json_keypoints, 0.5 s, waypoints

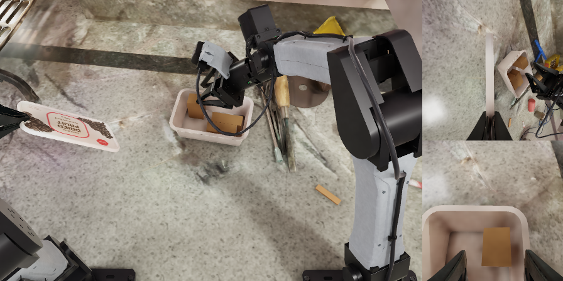R 392 29 91, 11 75 -65, 99 -16 -1, 45. L 225 321 237, 50 -44 -75, 57 -48 67, 5. Camera -120 -10 730, 52 3 -85, 1 -100 -3
{"right": {"points": [378.6, -61.1, 168.5, 360.0, 34.5, 91.1, 424.1, 24.3, 90.4]}, "left": {"points": [164.8, 374.3, 326.3, 231.9, 315.4, 245.1, 217.6, 327.2, 228.6]}}

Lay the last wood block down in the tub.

{"right": {"points": [373.3, -64.0, 150.6, 358.6, 37.9, 80.8, 423.0, 25.2, 79.5]}, "left": {"points": [164.9, 374.3, 326.3, 230.5, 316.5, 243.4, 219.0, 326.0, 230.1]}}
